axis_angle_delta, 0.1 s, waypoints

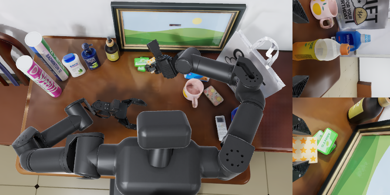R 516 24 126, 43 30 -85, 57 -82 0, 54. L 226 41 149, -8 -96 -26, -100 8 -1, 101. Camera -47 36 1352, 29 1 -96, 4 -100 0

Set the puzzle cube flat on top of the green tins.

right position: 2.7 3.5 -1.0; rotation: 0.65 -0.32 0.69 0.2; gripper: 4.0
left position: -0.3 -3.6 -1.0; rotation: -0.83 0.34 -0.45 0.2; gripper: 10.1
